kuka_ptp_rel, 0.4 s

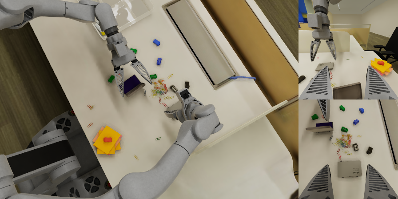R joints 32 -31 -100 -54 31 -14 66, 615 -113 69, -1 38 -92, 100 2 0, 117. L joints -4 53 81 -72 -53 -17 -65, 487 28 127, -6 -92 -38, -100 6 0, 120. Camera 364 -300 1330, 12 21 -97, 88 -48 0

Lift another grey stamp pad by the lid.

R: PTP_REL {A1 -2.51, A2 5.06, A3 -0.21, A4 9.67, A5 -1.73, A6 7.04, A7 1.46}
R: GRIP(107.8)
L: GRIP(119.8)
